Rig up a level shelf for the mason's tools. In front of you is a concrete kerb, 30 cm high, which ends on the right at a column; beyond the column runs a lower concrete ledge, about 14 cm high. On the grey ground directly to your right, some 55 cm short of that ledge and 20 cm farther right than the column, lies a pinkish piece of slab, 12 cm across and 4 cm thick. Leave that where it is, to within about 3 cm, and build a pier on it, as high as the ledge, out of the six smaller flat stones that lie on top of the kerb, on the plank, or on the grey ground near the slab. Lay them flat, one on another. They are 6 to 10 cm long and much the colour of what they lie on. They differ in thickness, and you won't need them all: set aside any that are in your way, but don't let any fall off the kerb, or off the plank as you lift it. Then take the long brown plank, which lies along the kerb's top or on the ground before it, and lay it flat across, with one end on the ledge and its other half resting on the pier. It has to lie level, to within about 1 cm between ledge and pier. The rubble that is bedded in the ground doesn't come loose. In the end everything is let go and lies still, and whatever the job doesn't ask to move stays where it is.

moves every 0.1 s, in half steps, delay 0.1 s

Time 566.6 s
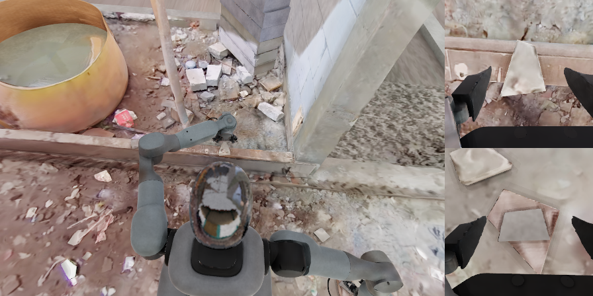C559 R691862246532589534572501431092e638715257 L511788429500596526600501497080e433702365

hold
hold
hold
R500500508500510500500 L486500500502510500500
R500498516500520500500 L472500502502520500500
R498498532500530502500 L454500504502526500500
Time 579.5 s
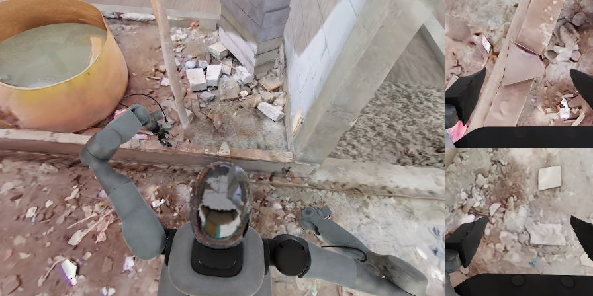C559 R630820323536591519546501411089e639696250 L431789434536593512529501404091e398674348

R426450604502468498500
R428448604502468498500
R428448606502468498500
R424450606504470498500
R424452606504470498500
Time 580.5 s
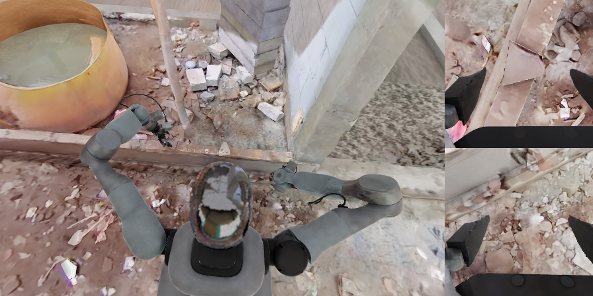C559 R590795377522590538586500450086e629672310 L431789434536593512529501404091e398674348

R410462600504474498500e462510564
R404468596504476500500
R402470596504476500500
R400476590504476500500
R398478588504478500500e446520562
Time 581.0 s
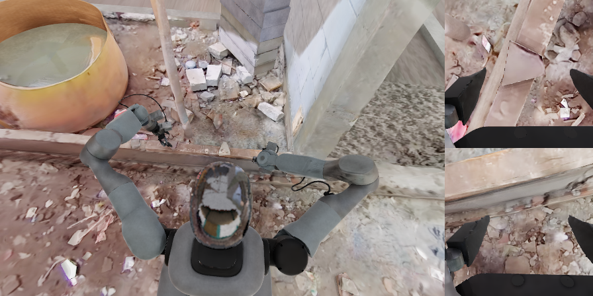C559 R566788400513589544596500471086e616672328 L431789434536593512529501404091e398674348

R392484582504480500500e444534562
R388490578504482502500
R382496572504482500500
R382500568506484500500
R380510558504486500500e424548554
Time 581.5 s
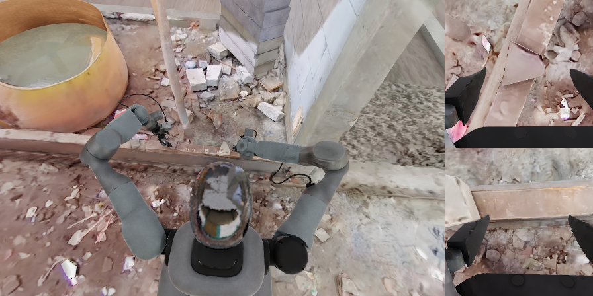C559 R537786419506587549599500488086e599677343 L431789434536593512529501404091e398674348

R382516552504488500500e426560546
R402516538502492502500
R426510530502494502500
R464504520e478526510
R486502508e496520502
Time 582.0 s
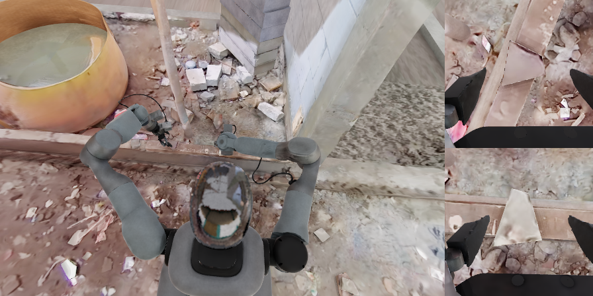C559 R516789427502586551600500496086e584685352 L431789434536593512529501404091e398674348

hold
hold
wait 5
R498522504 L506524502500498500500
R496544510 L512546504500496500500
R496558510 L516558498
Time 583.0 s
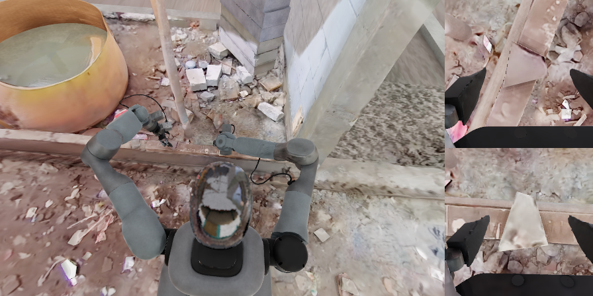C559 R515793429501586551600501496086e583690352 L432793434536593512530501405091e399676349

R498556510e490550502 L514554500500496500500
R500548510e494546500 L514546504
R498544506 L512544502
R496522506500498500460 L506524502500500498460e500524504
R498508502500498500460 L500508502500500500460e494514498
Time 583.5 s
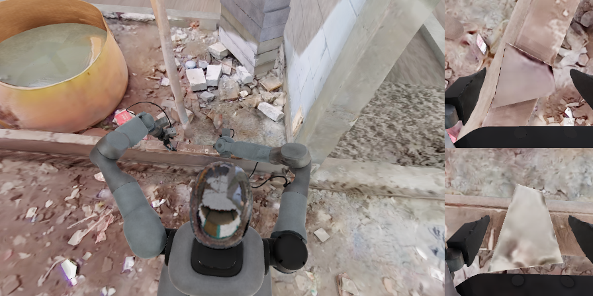C559 R515803431502586551600501496077e580698353 L435804434536593512531501405084e401682352

R496500500500500500460 L498498504500498500460
R498500500500500500460 L500500500500500500460
R500500500500500500460 L500500500500500498460
R500500500500500500460 L500500500500500498460
R500500500500500500460 L500500500500500500460
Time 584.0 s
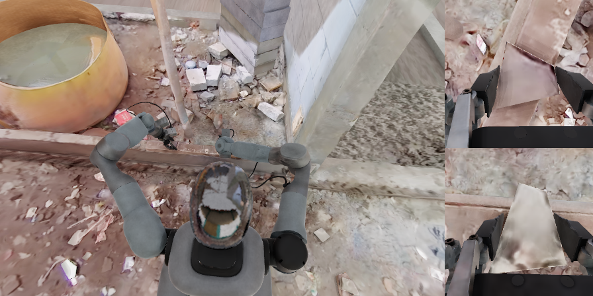C559 R515803431501586551600501496056e580698353 L435804435536592513531501405062e401683351

R500474500 L500474500
R500446500 L500446500
R498424506 L502426504
R494418508 L502426504
R494452504 L502458500
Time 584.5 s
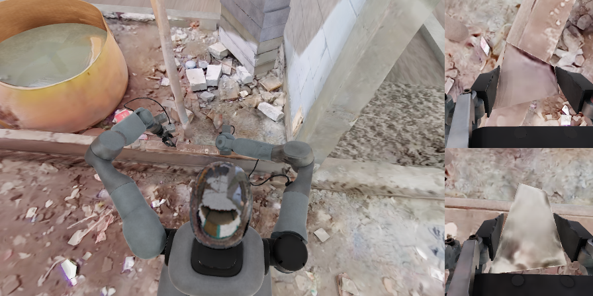C559 R515793431502587550600500496056e582694353 L435792435536593513531501405062e399678349

R496480504e508504498 L502486500
R498496500e506512498
R496496500
R496494502
R496494502
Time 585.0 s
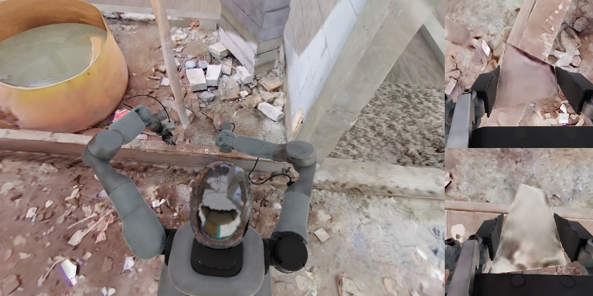C559 R515791431501586550600501496056e584693352 L435790435536593513531501405062e398676348

R498496500
R498496502
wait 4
R520502480 L512498500500494500490
R540502458 L524498500500488500490
R568508428 L542498496500486498490
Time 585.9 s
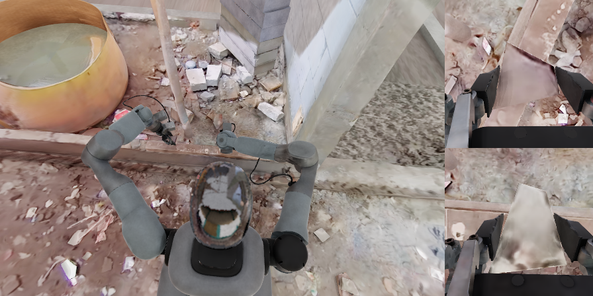C559 R517790429501586551600501496056e587692350 L436790435535593514535501406062e398675348

R582512408498500500490 L548498496500484498490
R590516396498502500490 L554498494500480498490
R588516394 L560498492500478500490
R588518390498500500490 L566498490500478500490
R588520390498502500490 L568498490500480498490
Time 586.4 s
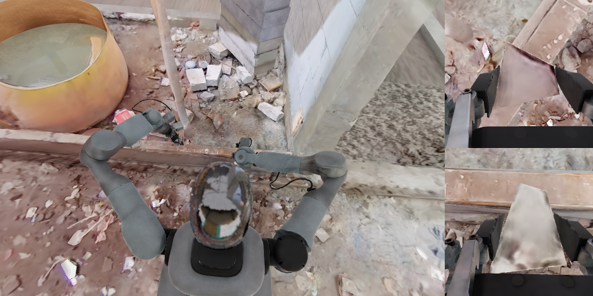C559 R542792406503586551600501494056e611690335 L448790434531593522554502416062e397674347

R588524390 L566498492500480498490
R588526392496502500490 L564500492500478498490
R588528392496504502490 L562502490498478498490
R586528394498504502490 L560502488498480500490e532480518
R586532392498506502490 L558500492500482500490e540472520
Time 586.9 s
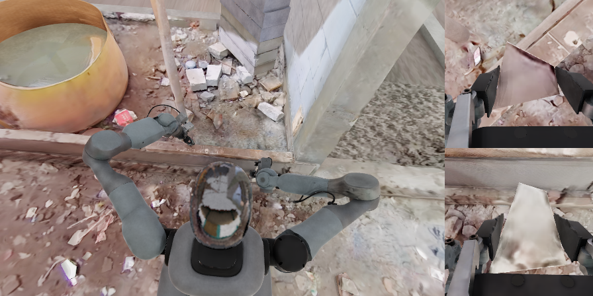C559 R564797383505586551600500491056e629690313 L462790433527592527570501428062e399674349

R584534392498506502490 L554500494500482500490
R586538390496506502490 L552502494500480500490
R586540388494506502490 L556502492500480500490e542486520
R586540392496506502490 L560502490500480500490e550480522
R586542394498508502490 L554500494500480502490
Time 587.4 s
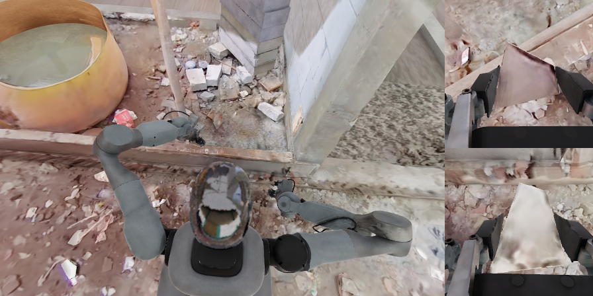C559 R590805357507585552599500487056e640691274 L477790432520592533584501445062e410671354

R588546392496510502490 L554502494500478500490
R586546392496508502490 L562502494500476498490
R590546394496508500490 L564504492500476500490e556498522
R594548394496510500490e453498368 L564504494500478500490e558500522
R592550396498510502490e450498384 L560502496500478500490
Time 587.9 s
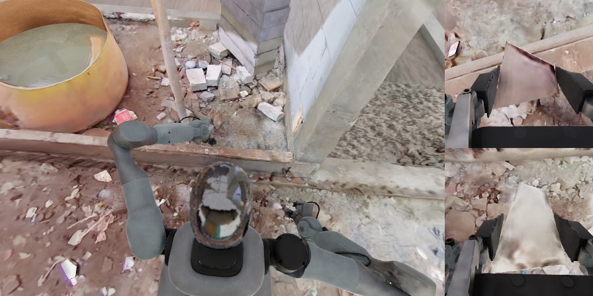C559 R612815332509586551598500482056e636690238 L492791430512593536594501465062e422671359

R592550396498512502490 L558502500500474500490
R594550398498510500490 L562502498500476500490
R594550396496510500490 L560502496500478500490e526558518
R596550394496510500490e462504444 L550502500502478500490e512572516
R596550394498510498490e462512446 L550504496500480496490
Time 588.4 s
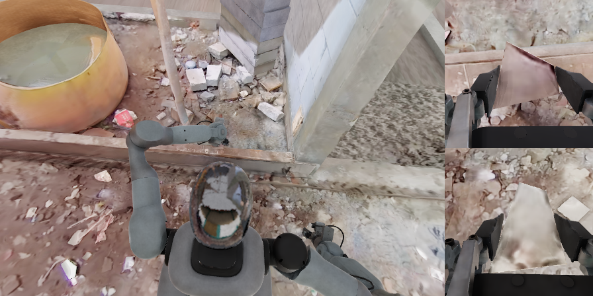C559 R635827309511586550597501475056e627689220 L505791430503592538599502487062e432678364

R596550396498510498490 L544502498500484498490
R594548398498508500490 L536500500500486500490e520548508
R596546398498510500490 L518502502500492500490e498554504
R598548392496510498490e486530482 L510504498
R596548394496508500490e486538484
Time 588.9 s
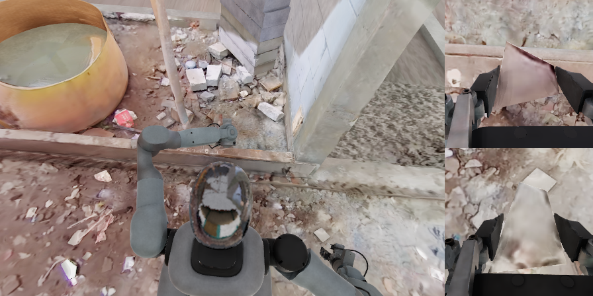C559 R655837287515586549595501469056e622692214 L512792429500592538600501496062e436688366

R596548396498510500490 Le486536498
R598546396498510498490 Le482546498
R596548394498510498490 L502504498
R594544396498508498490
R590542402498508498490 L498496504
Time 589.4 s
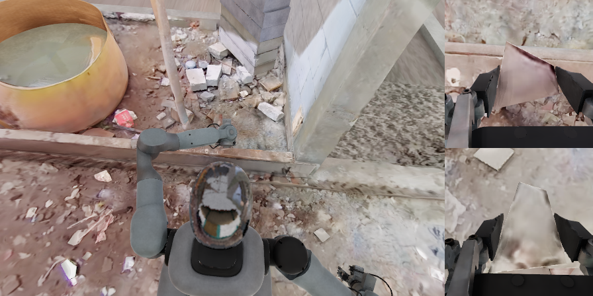C559 R680850261518586548593502463057e620705213 L512792429500593538600501496062e434694365

R570532422498508498490 Le486544496
R552522440498506498490 Le486550496
R526510468 L502504496
R512504486
R500502496 L500496502
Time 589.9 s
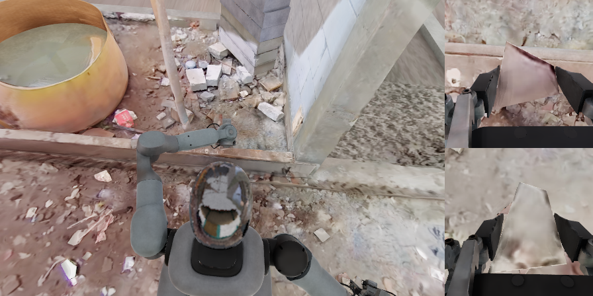C559 R691854250521586547591500459057e619716215 L512792429500593538600501496062e432698365

R496500498
R496500496
R498500494
hold
hold
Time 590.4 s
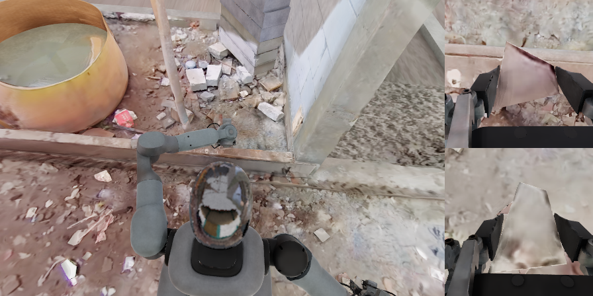C559 R691855250520586547591501459057e619718216 L512792429500592538600501496062e432700365

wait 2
R498524500 L498524500
R500548500 L498548500
R498556500 L498560498
R504550498 L500552498e506546494
R506530498 L500530502e502538494
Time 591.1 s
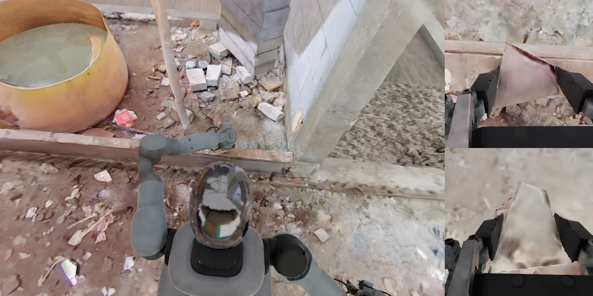C559 R690864250520586547592501460057e617725219 L512801429500592539600502496062e433704365

R504516500 L500518498
R504506500500500500524 L500504504500498500527
R500502502500500500524 L500500502500500500527
R500498500500500500521 L502498500500500500524
R500498500500500500508 L502500500500500500511
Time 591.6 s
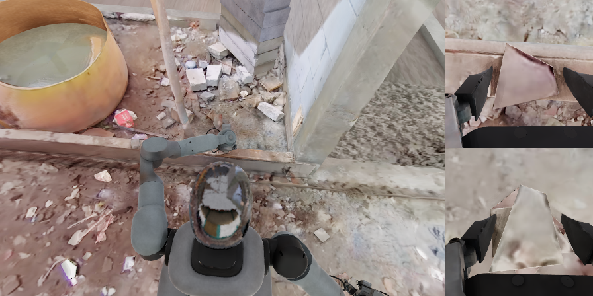C559 R691866249520586547591501459078e617728220 L512803429500592538600501496086e433707364

R500482502 L500484500
R500466502 L500466500
R500450502 L502448500
R498442504 L502440500e486488500
R496448504 L502446498e488492498
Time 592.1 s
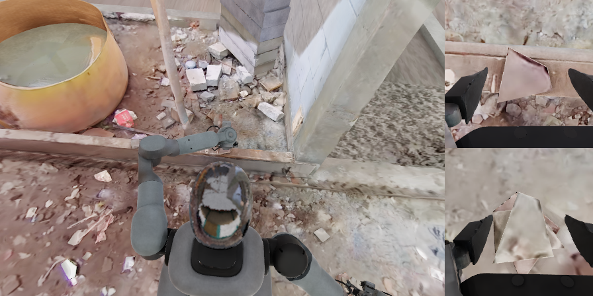C559 R691857249521586547591500459079e618721217 L512794429500592538600502496088e432704364

R494458504 L504456498
R494478504 L502480498
R496494502 L500492500
hold
hold
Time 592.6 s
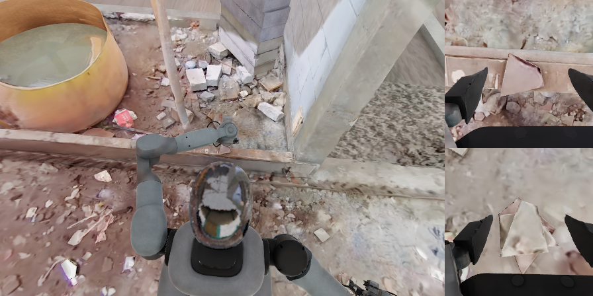C559 R691851249520586547591501460079e619712214 L512788429500592539600501496088e430703364

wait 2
R488494518 L482500494
R476488534498498500500 L464498488
R450478568500494502500 L432494480504500500500
R432470590502494502500 L414490472506502500500
R416464606502492502500 L398490464504502500500
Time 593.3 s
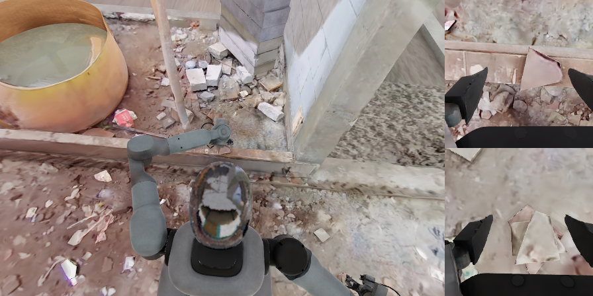C559 R685848257521586546592499460079e620706214 L502787427500592540600502497088e420702361

R410462612502490502500 L394488462504504498500
R408460616502490504500 L390486462506504498500
R408460614502492504500e498474496 L390488460506502500500
R410460614502492502500e496484494 L394488458506502500500
R412458614504492502500 L392488458506504498500e404500408
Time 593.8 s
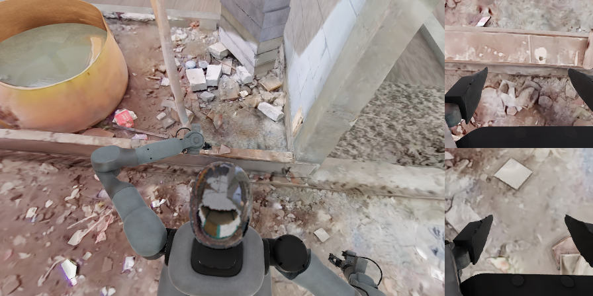C559 R664838286517587547594500466079e622695215 L469784417501589545600502496088e391698342

R412458614502492502500 L390488460e410500398
R412458614502492500500 L392490460504502500500
R410456614504490502505 L392486464506502500500
R410458612502492502505e512524518 L390490460504502498500
R416458614502492500505e516532526 L388490460504500498500
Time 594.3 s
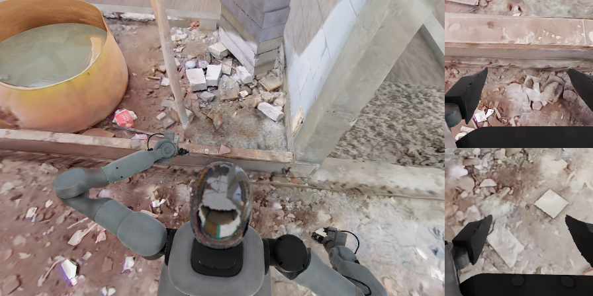C559 R644828312515587547596499471083e626695219 L439781408502587549600501494088e371696315

R412454618504490502500 L388490462506500500500
R412458612502490502500 L388490464
R414458612502492502500 L386492462504500500500
R412458610502492502500 L384490464506500500500
R414458610502490500500e546504612 L384490462506500498500
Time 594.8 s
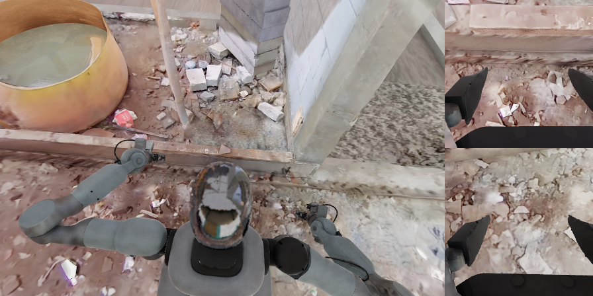C559 R623818340511587549597501476085e634697239 L410778399503584553600501492088e363692285

R414458608502490500500e549468654 L382492464
R416458608502490500500 L378492464504498500500
R418460604500490498500 L386490470506500500500e510458432
R422462598500488494500e473398720 L392492470e512448450
R414468596500488496500 L416494478
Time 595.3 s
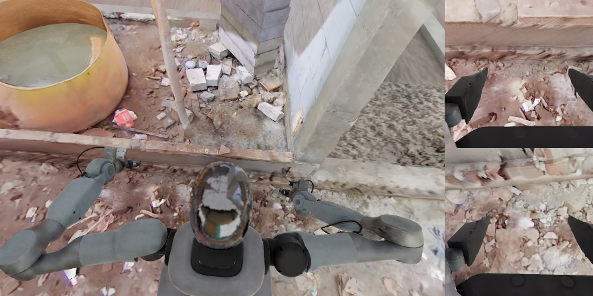C559 R601808367507586550598502483085e639681283 L382775390505582557600500491088e364686264

R414468598500492498500 L438496484502498502500
R410464602502492498505 L472496494
R408464600502492498505 L488500496e502478502
R404466596502494500500 Le502476510
R402466596502494500500
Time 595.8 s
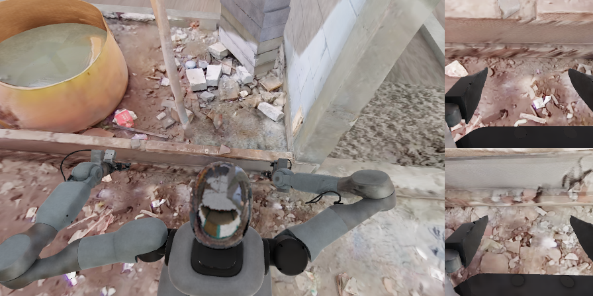C559 R578800391505587550599501488089e625673316 L375775388504582558600501492088e365681261

R400470592502494500500
R398470590502494498500e432506578
R394474582502494498500
R386474580 Le502478508
R384478572502496500500 Le502476510
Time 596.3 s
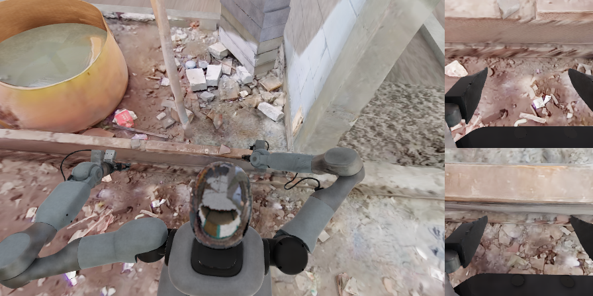C559 R550793411503587550600500493089e607674336 L375775388504581558600501492088e365679261

R380478570
R382484560502496500500e422536554
R380486554e426548546
R402492540
R422492532 Le502478510
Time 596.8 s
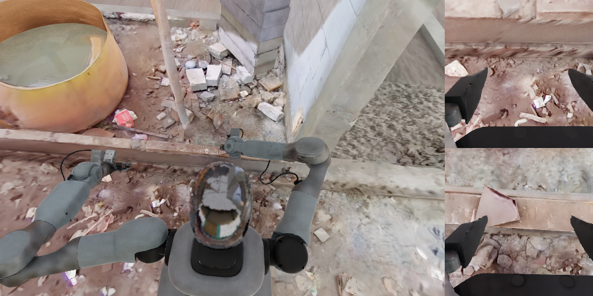C559 R520790424501586551600501496089e588680349 L375775388504582558600501492088e365677262

R466496520e480526510 Le502478510
R492498508e502522502
R504502502
R502498504
hold
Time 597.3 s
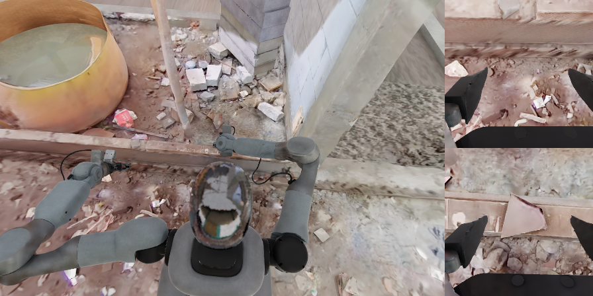C559 R516789426502586551600501496089e583684352 L375775388504582558600501492088e365675263

hold
hold
hold
hold
R500522506
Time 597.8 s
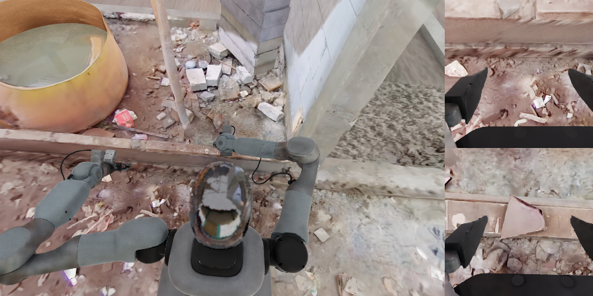C559 R516789426502586551600501496089e583685352 L375775388504582558600501492088e365674263

R498546512
R496558510e494556504
R498556510e498560502
R498550508
R500542510
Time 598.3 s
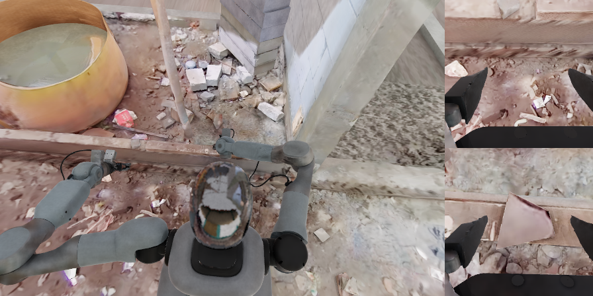C559 R516801429502586551600500495089e581694353 L375775388504582558600501492088e365674263

R498522506500498500460
R502510502498498500460
R500502502500500500460
R500500502500500500460
R500500502500500500460
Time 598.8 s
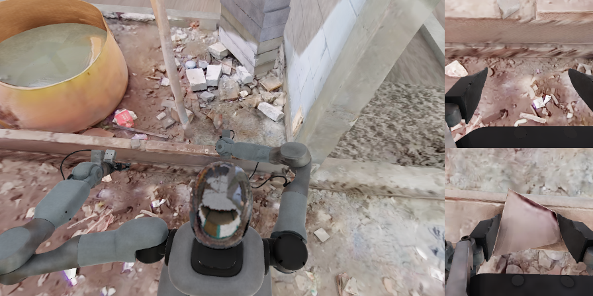C559 R515804430501586550600501496063e580696353 L375775388504582558600501492088e365674263

R500500502500500500460
R500472502
R500444500
R498424504e524476492
R496424504e524482492
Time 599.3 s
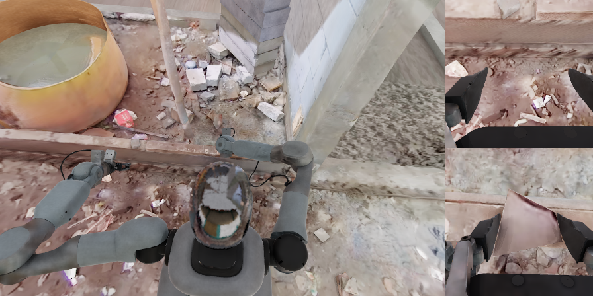C559 R516798430502587550600500496063e581694353 L375775388504582558600501492088e365674263

R494456500
R494480500
R498496498
hold
hold
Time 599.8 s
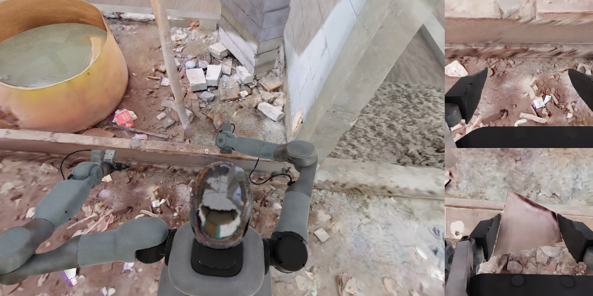C559 R516790430502586550600501496063e585692352 L375775388504582558600501492088e365674263

hold
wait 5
R520500480
R538502460
R566504432
R580506410500500500490
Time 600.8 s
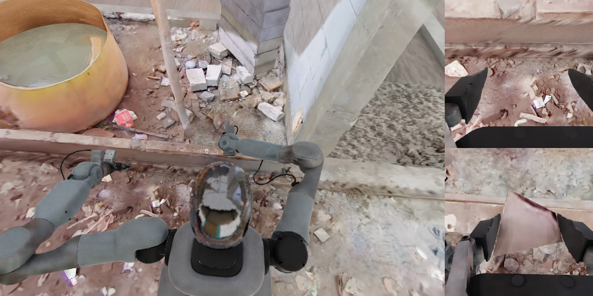C559 R523790423501586551600501496063e593690347 L375775388504582558600501492088e365674263

R588510398
R586512394498500500490
R586514392
R588514394498502500490
R588518392
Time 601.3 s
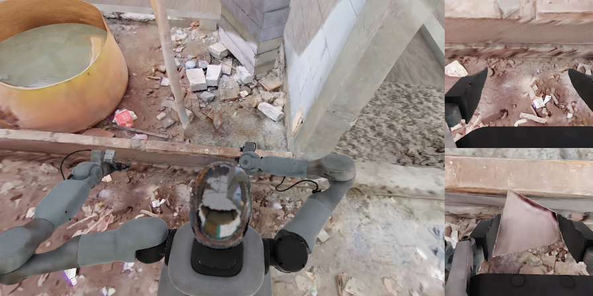C559 R547792399503586551600500494063e616688330 L375775388504582558600501492088e365674263

R586520394498502500490
R586524394
R586524394498504502490
R588526394
R586528394498504502490
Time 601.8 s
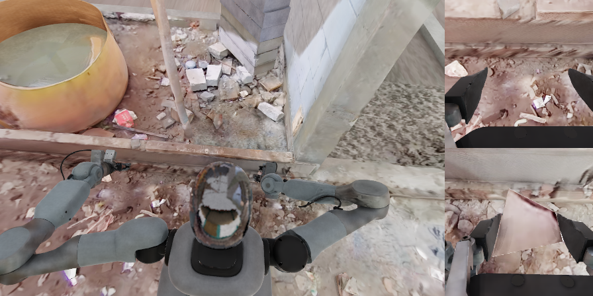C559 R569796377504586551600500491063e633688305 L375775388504582558600501492088e365674263

R586530394
R586532394496504502490
R586536394496506502490
R586536396498508502490
R586538394498508502490
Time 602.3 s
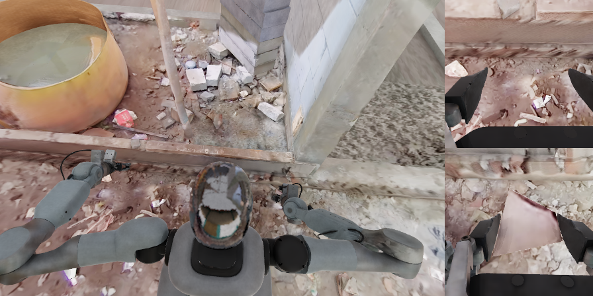C559 R592803352506586551599500489063e641691263 L375775388504582558600501492088e365674263

R588540394496508502490
R592542396496508500490
R596542400498510500490e435494368
R594544398498510500490e434492386
R594546398498510500490
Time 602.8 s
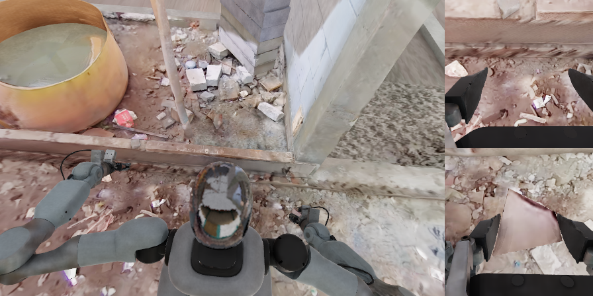C559 R616813325508586551599501484063e628690223 L375775388504582558600501492088e365674263

R596546398498508500490
R598546396498508500490
R600544396498508498490e456500452
R598546394496508498490e458510454
R596546396498508500490
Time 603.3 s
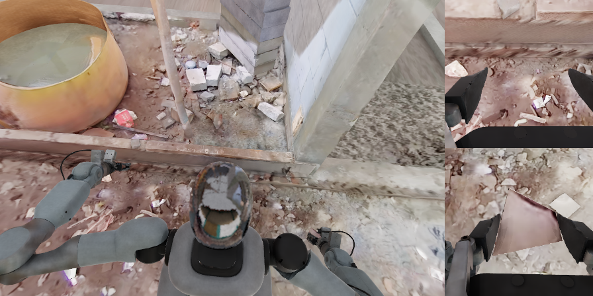C559 R639823301510586550598501478063e618688210 L375775388504582558600501492088e365674263

R596544400498506500490
R598544394496508500490
R598544394496508498490e488526488
R598544394498508498490e490536490
R596544396500508500490
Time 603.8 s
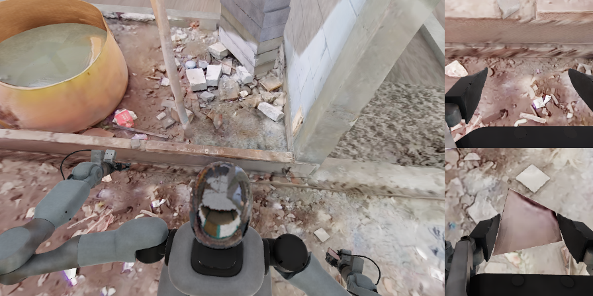C559 R662833278512586550596502474063e615693207 L375775388504582558600501492088e365674263

R598544392498508498490
R600544392496508498490
R594540400496506500490
R592538404496506498490
R572528424498506498490e500560514
